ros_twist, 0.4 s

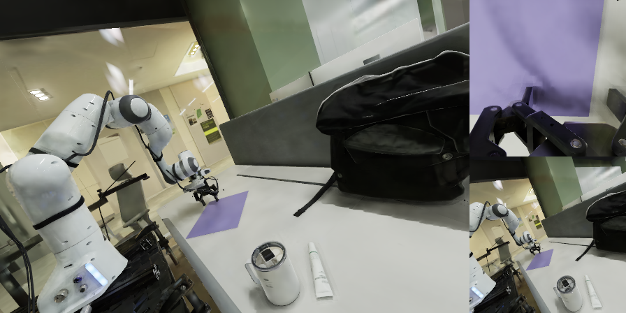R 496 346 2, 4 -4 -100, -68 73 -6, 88. Camera 191 -698 419, 47 86 -19, 77 -51 -38

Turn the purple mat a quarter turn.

twist: {linear: {x: 0.034, y: -0.034, z: -0.003}, angular: {x: -0.01, y: 0.00, z: -0.08}}
gripper: {position: 0.088}
